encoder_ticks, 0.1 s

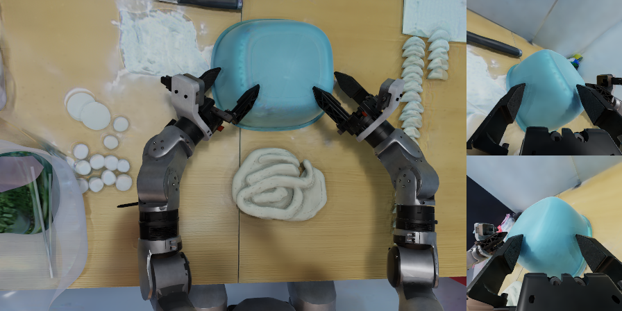R joints -40 -19 -3 34 43 34 32, 411 -83 76, 72 66 -23, 40 -66 -64, 82. L joints -39 21 4 28 -42 37 -32, 414 81 83, 72 -66 -22, -41 -66 64, 82. Camera 298 198 854, -1 -15 -99, 1 -99 15
1592,1834,2013,2430,2532,2432,2416,82,1600,2281,2094,2370,1575,2464,1689,82

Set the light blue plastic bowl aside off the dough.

1601,1835,2008,2416,2536,2425,2415,82,1610,2280,2099,2358,1573,2456,1692,82
